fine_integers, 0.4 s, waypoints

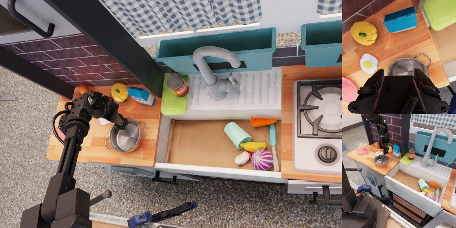R 324 165 227, 7 13 -99, -45 -88 -15, 53. Camera 147 -253 838, 27 38 -88, 10 -93 -37
32412,16514,22720,-29139,7063,-551,5320

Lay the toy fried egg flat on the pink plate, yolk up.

33261,24808,19445,-28555,8654,-508,5320
